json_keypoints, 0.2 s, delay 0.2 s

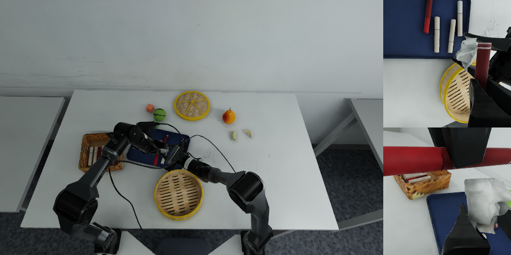R 352 83 149, 55 80 -23, 83 -53 17, 43. L 311 104 220, 15 -33 -93, -16 -94 31, 13. Camera -103 -31 1045, 54 -1 -84, 1 -100 2
{"right": {"points": [285.3, -13.3, 176.4, 325.5, 99.5, 143.8, 377.9, 66.4, 154.4]}, "left": {"points": [292.4, 143.7, 331.5, 307.9, 88.7, 224.7, 313.2, 119.6, 214.6]}}

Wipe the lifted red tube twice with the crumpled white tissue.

{"right": {"points": [304.4, -9.5, 207.1, 346.4, 101.7, 173.8, 394.8, 71.2, 183.7]}, "left": {"points": [292.3, 143.4, 331.6, 308.9, 94.7, 222.7, 312.1, 113.5, 216.6]}}
